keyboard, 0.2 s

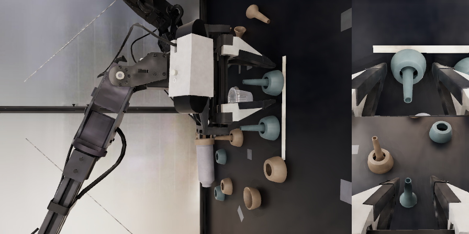R -521 145 15, -3 46 -89, -100 -2 2, 31. L -333 182 44, 0 100 -1, 1 -1 -100, 47. Camera 198, -99 14 -2, 14 99 0

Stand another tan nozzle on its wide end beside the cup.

R> a1 r20 w12 i4 e4 j4 L> a1 r29 w6 e1 j1
